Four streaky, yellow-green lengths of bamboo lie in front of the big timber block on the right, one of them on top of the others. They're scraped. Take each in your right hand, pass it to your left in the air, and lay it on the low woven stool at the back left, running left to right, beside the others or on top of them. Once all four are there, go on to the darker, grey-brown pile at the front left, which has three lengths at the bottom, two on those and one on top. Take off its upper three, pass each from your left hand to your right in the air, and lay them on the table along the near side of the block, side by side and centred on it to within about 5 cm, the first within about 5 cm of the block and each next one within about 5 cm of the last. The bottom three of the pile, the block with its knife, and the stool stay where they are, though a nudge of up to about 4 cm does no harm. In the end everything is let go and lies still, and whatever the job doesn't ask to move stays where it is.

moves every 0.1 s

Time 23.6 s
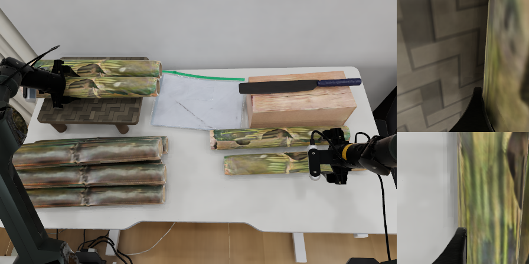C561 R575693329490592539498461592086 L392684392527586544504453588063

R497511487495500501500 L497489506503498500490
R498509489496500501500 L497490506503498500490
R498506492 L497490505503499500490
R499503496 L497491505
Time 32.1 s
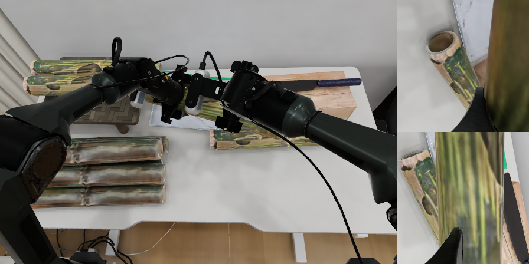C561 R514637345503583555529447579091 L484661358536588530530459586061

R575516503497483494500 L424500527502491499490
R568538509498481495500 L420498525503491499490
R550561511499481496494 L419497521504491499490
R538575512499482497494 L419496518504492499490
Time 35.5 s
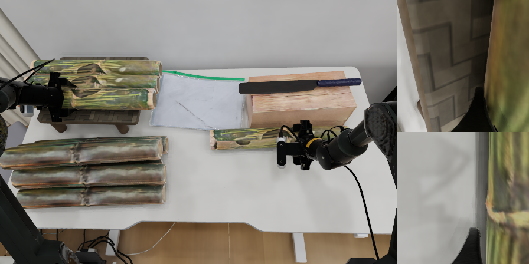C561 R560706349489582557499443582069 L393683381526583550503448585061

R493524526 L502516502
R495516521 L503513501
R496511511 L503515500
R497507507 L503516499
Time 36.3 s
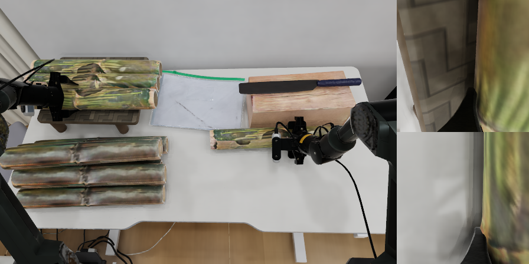C561 R559711355489580558500441581062 L393683382526582551503446584072

R498503500500500499483 L499504490
R498502500500500500483 L496494484
R497490500500500500483 L506474477497503500500
R496477499 L516459473497506500500
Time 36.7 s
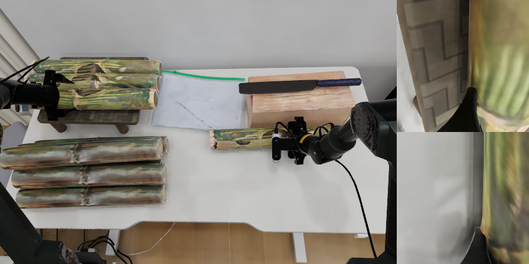C561 R559711354489581557499442582062 L393676379526581553503445583073

R495457496 L534451474496509500506
R493438497 L546454474494510499506
R489425501504500502490 L559463472491511499508
R486421501505500503490 L565468471490511500505
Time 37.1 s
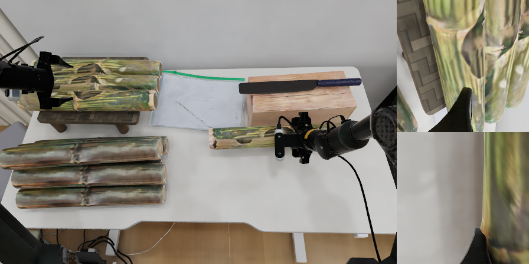C561 R558696350490584553499446584062 L405654374530581551510445583081

R475426500502501503490 L570477472489511501505
R465432500499503503490 L573484474489510501500
R451444506497506502490 L576495477489509502500
R441451514497508502490 L578501479489508502500
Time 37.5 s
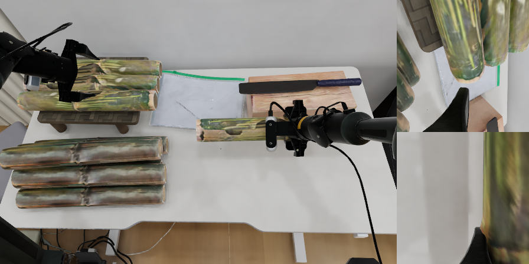C561 R547680347492588547502453588062 L430643367534584542519450584084

R435457519500511502490 L578508481490507502500
R432460519501511502490 L578511482491507503500
R431463515502514503490 L577513481493506503500
R432464510503514502490 L576512481495506503500
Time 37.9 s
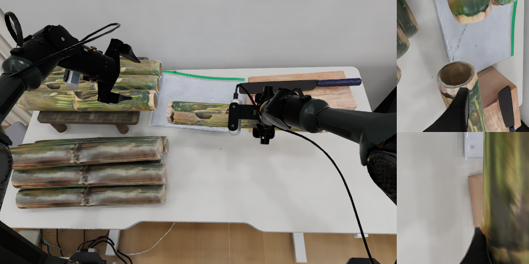C561 R527672351500589545512456589062 L457641361537586535526455585084

R434461504505516502490 L572510480497505503505
R435458500507517503490 L569510478497505502505
R446460498508515504490 L555510480498504502500
R455463498509513505490 L542510483498504503500
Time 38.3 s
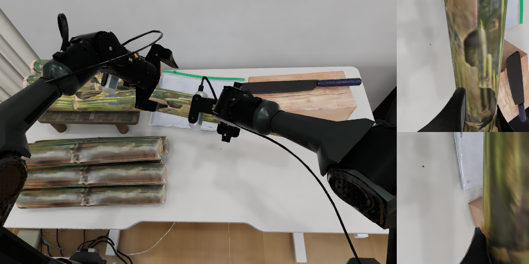C561 R509664349509588547526453584062 L479640354539586531530456585089

R472472501507507504490 L522511490499502503500
R485478505506504503490 L509512496499502503500
R492482507505501503490 L501512500500501503500
R493483508505500503490 L499513500499501504500
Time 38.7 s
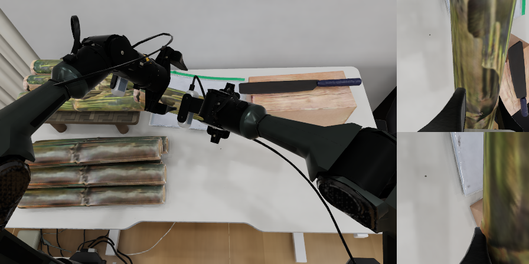C561 R506662348512587548530451582062 L483640353539586531530456585089

R492482508505500504490 L499512500499501504500
R492482508504499504490 L499513499499502504500
R493484507504499503490 L499512499499502503500
R494487505503499503490 L499510499
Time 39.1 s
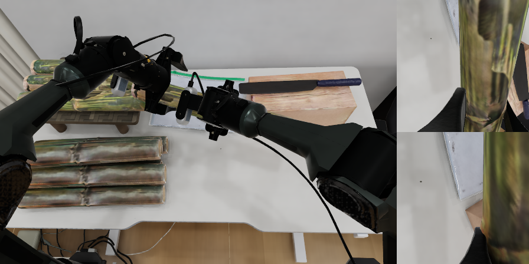C561 R505660350510586550531449580062 L482641353538587531531456584089

R496491503 L500508499
R498494502 L500506498
R498497501 L500503499
hold
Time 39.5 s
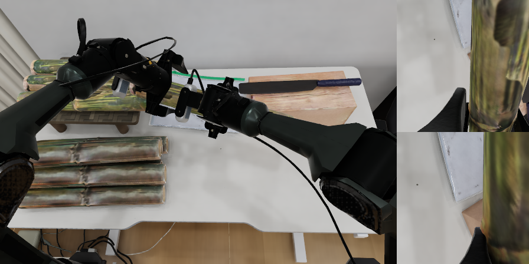C561 R504658350510585551532449580062 L482643352537588530532457585089

hold
hold
hold
hold
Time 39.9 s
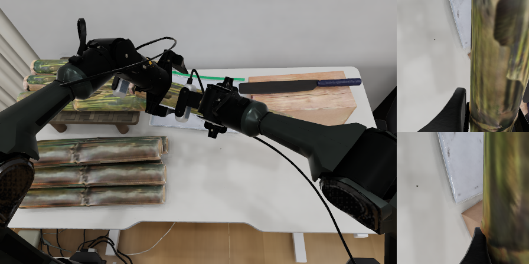C561 R504658351509585551531449580062 L482643352537588530532457584089

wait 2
L505516503500499500495
L511532507500499500495
L516542511
L518543513
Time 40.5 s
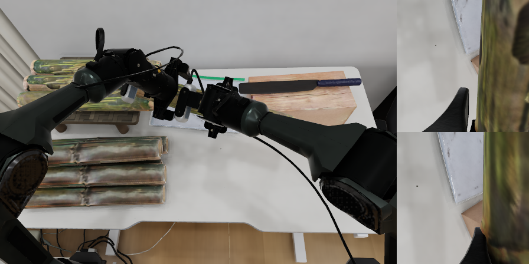C561 R504658351509585551531449580062 L485653355536588530533458585085

L515531512
L512521509
L508509507
L507502505
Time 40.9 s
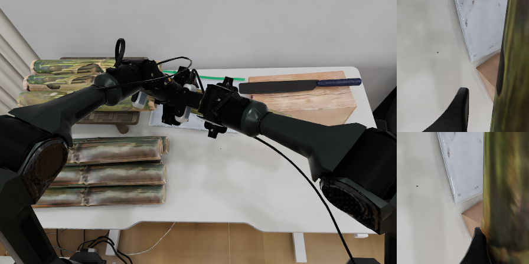C561 R504658351509585551531449580062 L488661356536589529533459585085

L505497504501499498491
L504495503501499498491
L504494503501499498465
L503495502501499498469
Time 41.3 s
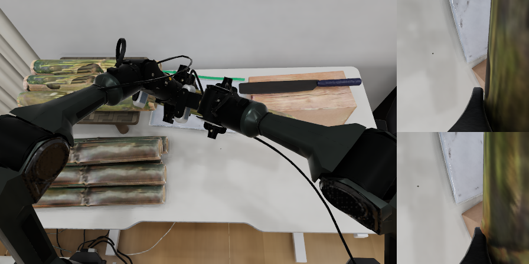C561 R503658350509585551530449580062 L488661358536588531532457584063

L503496499500500499481
L502497498499500499484
L502497498499500499484
L502497499499500499484
R501500500500501500530 L502497499
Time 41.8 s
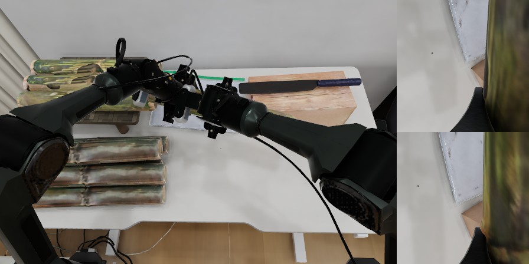C561 R503658350509585552531449580065 L489661358536588531532457584062

R501500500500501500530 L502498499
R500491493500501499522 L501498500
R501487485498500497500 L501496504
R504481468502500494500 L489495511503498500490
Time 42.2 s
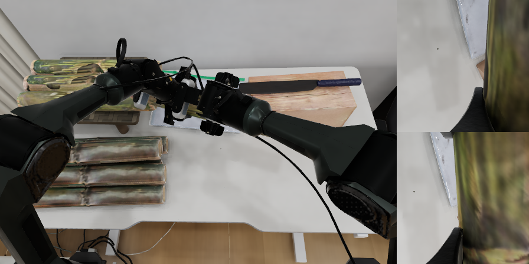C561 R502651350507584554533447578091 L489661356537589528532460586062

R506477454506501492500 L477495518502497500490
R508487449511501490500 L456494529502494501490
R510499452514500488500 L440493537502492501490
R511506464513500490500 L428491540502491501490
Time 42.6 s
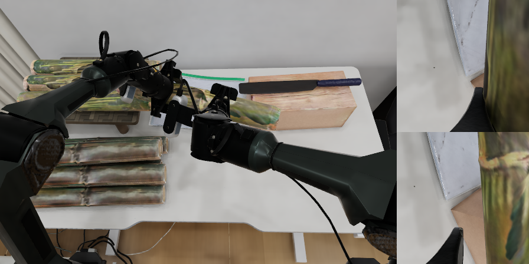C561 R500643336508575565530436570091 L477661364534589530528460587062

R511507473512499491500 L423491538502491500490
R510507484507500493500 L422490533501492500490
R511508492503501493500 L421490529501492500490
R511510495500501493500 L421490526502492500490
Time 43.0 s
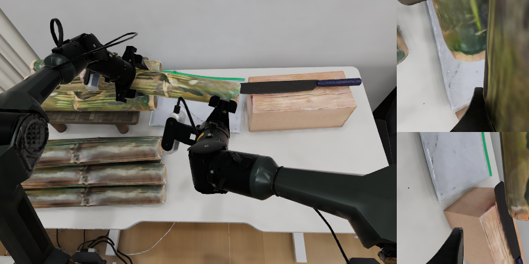C561 R500642331508569572529429564091 L452659375531589533519460589062

R512511496499501493500 L421489524502493499490
R512511496499501493500 L421489523502493499490
R511511496499501493500 L420489521502493499490
R509509497499501494500 L420490519502493500490
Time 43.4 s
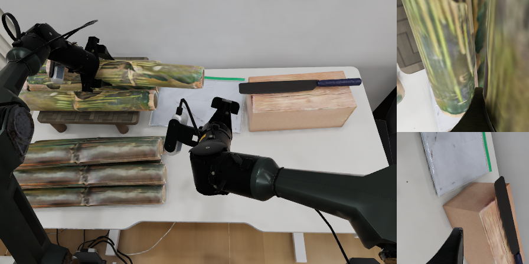C561 R502643331511569572528429564091 L427657384529588537512458590062

R506507498499501496500 L419492518502493500490
R503506499499500497500 L422494514501494500490
R501505499 L425496509501495500490
R500503499 L440507504500496500490
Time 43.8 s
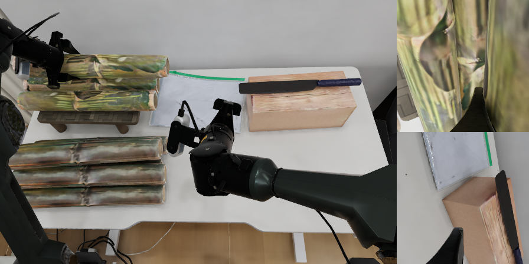C561 R503644331513569571526428565091 L402657390526588540506458590062

L453518500501497500490
L472526499
L487530500
L494518502
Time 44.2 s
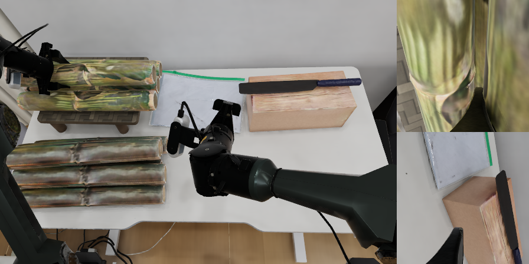C561 R503644331513569571526428565091 L393667389526588539505459591062

L496507502
L496498502
L496494502
L496493502
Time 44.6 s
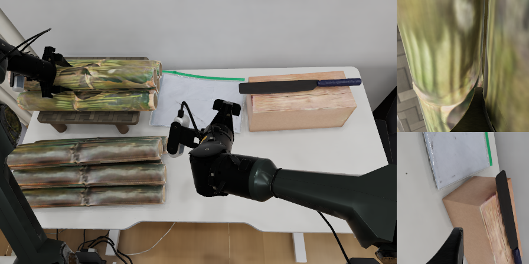C561 R503644331513569571526428565091 L393669389526588539505458591062

L496493501
L496493501
L497494501
L498496501
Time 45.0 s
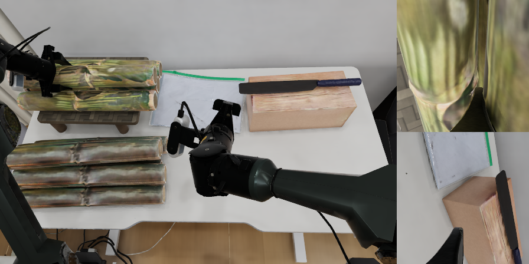C561 R503644331513569571526428565091 L393668389526588540504457590062

L498498500
L498499500
hold
hold
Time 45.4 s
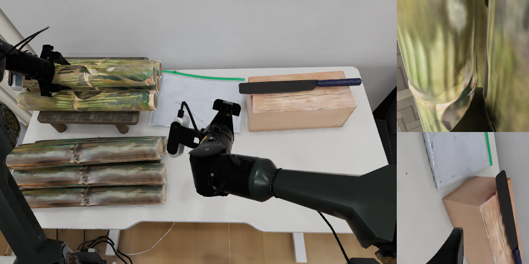C561 R503644331513569571526428565091 L393668389526588541504457590062

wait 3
L500508501
L500515501
L500517501
L501518500
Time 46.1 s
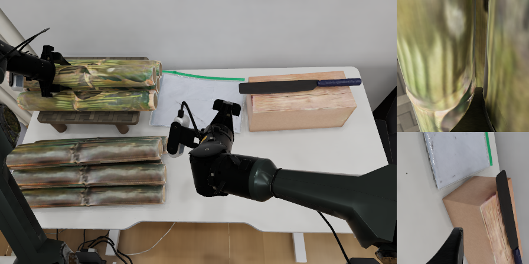C561 R503644331513569571526428565091 L392669390525587542504456590062

L502516499
L502513499
L502510499
L502509499
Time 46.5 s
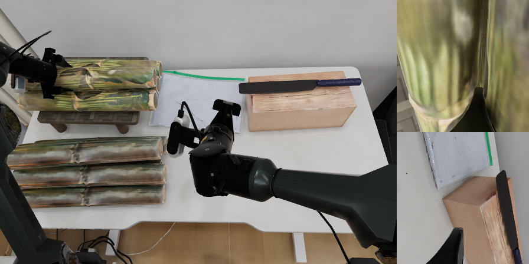C561 R503644331513569571526428565091 L392671390525587542504456590062

L502508499498501499519
L502507500498501499519
L502506501498501499515
L502508500497501499500
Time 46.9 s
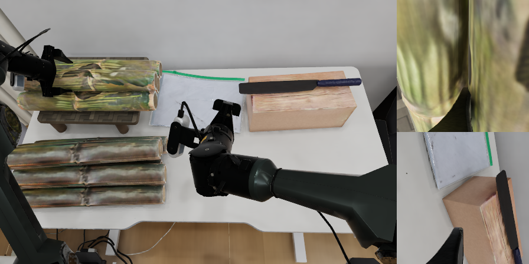C561 R503644331513569571526428565091 L392669391525587543505454589080

L499499493497501499500
L495488486497500499500
L492486463492499499500
L490487443487498500500
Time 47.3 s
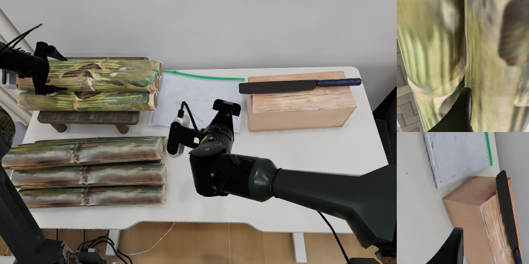C561 R503644331513569571526428565091 L391662387526587543504455589081

L494502424482497499506
L499519412477497498506
L506529407476498497507
L511530407476499497500
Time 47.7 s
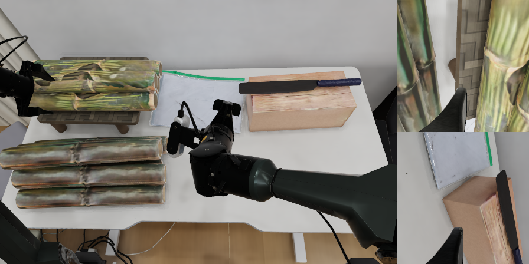C561 R503644331513569571526428565091 L389661362524593529498471596088

L515526409477499497505
L517523412478500497500
L515520426482500498500
L514518438484501498500
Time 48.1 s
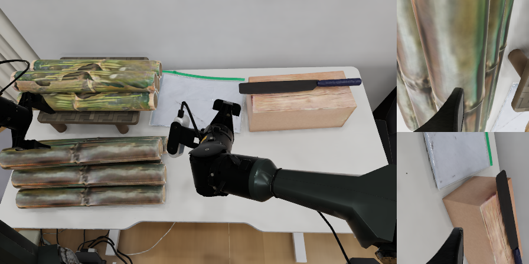C561 R503644331513569571526428565091 L393664338525596513497487599092

L509515460489501498500
L505513475492501498500
L503512484493501498500
L503512487494502499500
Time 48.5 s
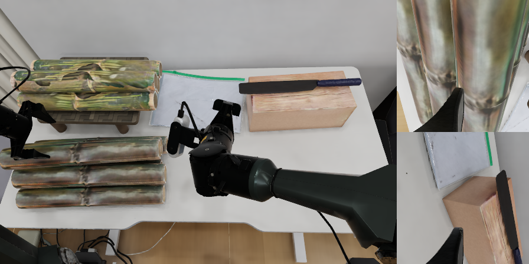C561 R503644331513569571526428565091 L394665333526596510496490599092

L503512487494502499500
L503512487494502498500
L503510490495501499500
L503508493496501499500
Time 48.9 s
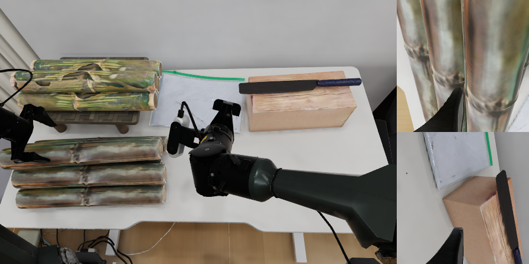C561 R503644331513569571526428565091 L394666331526596507497493600092

L502506495497501499500
L502504497
L501501499
hold
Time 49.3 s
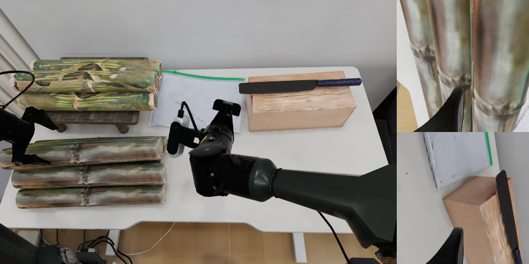C561 R503644331513569571526428565091 L394667330526596505497495600092

hold
hold
hold
L502507498500498500500
L505514495500496500500
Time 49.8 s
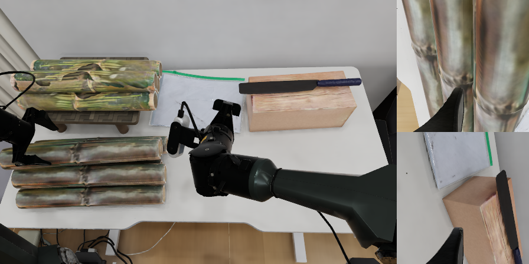C561 R503644331513569571526428565091 L395668329527596504497497600092

L508524497500496500500
L509531502502497500500
L509534507
L510535508
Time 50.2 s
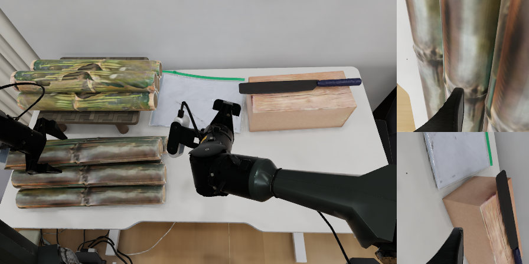C561 R503644331513569571526428565091 L398678327527596504493498600092

L508527508
L506520507
L504512506
L502507505
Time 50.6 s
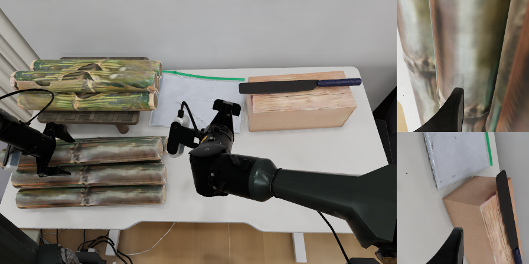C561 R503644331513569571526428565091 L399685329527596505493497600092

L502503504502501501490
L501501503501501501490
L501500503501501501460
L501500503501501501462
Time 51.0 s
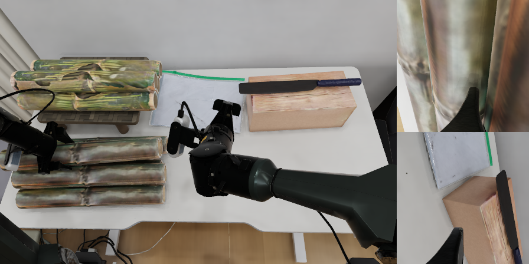C561 R503644331513569571526428565091 L399685330526596506493496600068

L501500500501501500476
L502500499500501500479
L510489500500502500479
L518479500500503500479
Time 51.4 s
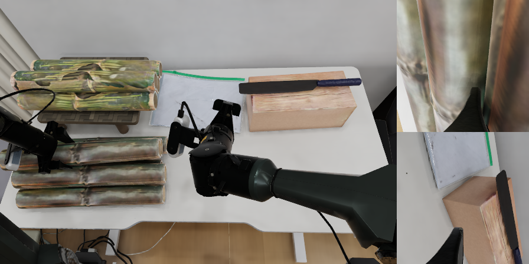C561 R503644331513569571526428565091 L400684330526597506494495600067

L534461502500505499490
L545446504500505499490
L554447520503507500490
L559455533504508501490
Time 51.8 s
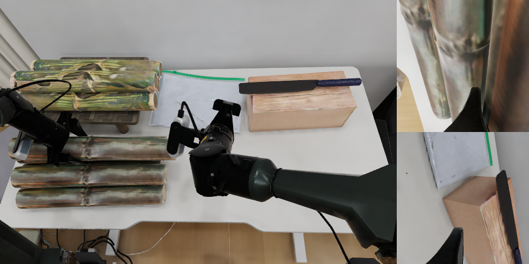C561 R503644331513569571526428565091 L415673330526596501504497600067

L562467545506509502490
L564474550508508502490
L568478547509508500490
L571481542508508499490
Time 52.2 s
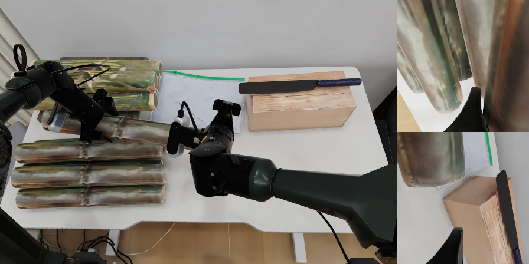C561 R503644331513569571526428565091 L437667342525597503517493598067

L575481536508507498490
L577479532509507498490
L579477524509506497490
L581476520509506496490
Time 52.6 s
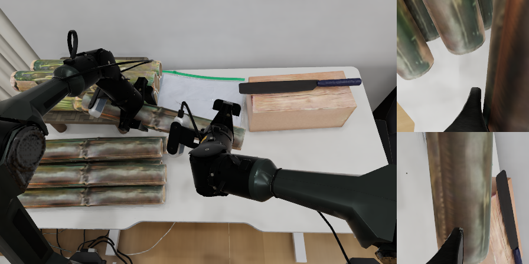C561 R503644331513569571526428565091 L463665348526596504529488595067

L580475515509506495490
L579475511509505494490
L565476508508503494490
L553477506507502494490
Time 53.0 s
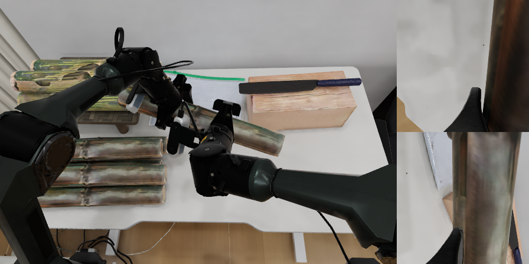C561 R503644331513569571526428565091 L486663347529596505537484592067

L531479508506500495490
L516480510505498496490
L507481512505497496490
L504481512505497496490
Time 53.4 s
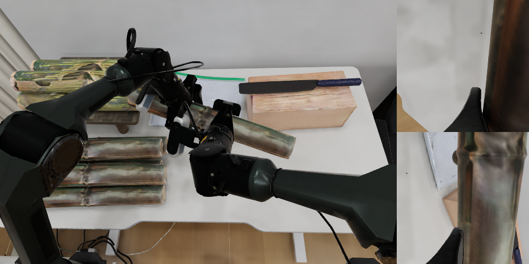C561 R503644331513569571526428565091 L490663346530595505538484591067

L505482512505498496490
L505482512505498496490
L504483510504498497490
L502487507503498498490
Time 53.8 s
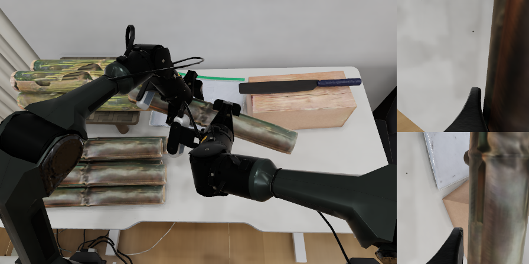C561 R503644331513569571526428565091 L491660348531595508537481591067

L501491504502498498490
L501495502
hold
hold
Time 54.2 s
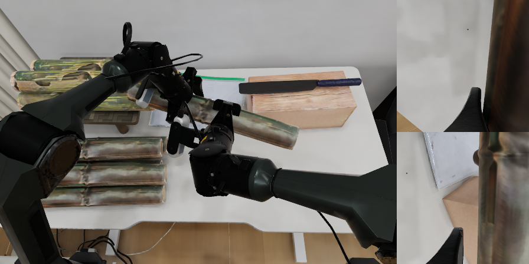C561 R503644331513569571526428565091 L491658349532594509536479591067

hold
R501511511501502501493
R503521522501504502493
R503527529501503502495
R503526533
